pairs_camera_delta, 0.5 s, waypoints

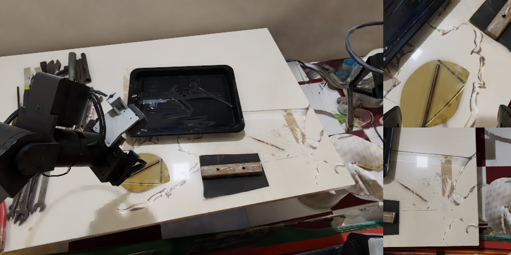R 340 -82 418, -10 6 99, 98 -14 11, 98. L -128 50 485, 42 13 90, 69 59 -41, 73. Camera 614, 1 -53 -85

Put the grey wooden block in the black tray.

L: position x=+126 y=+21 z=+66 rotation rx=+2.0 ry=+18.7 rz=+24.7 grip=-1
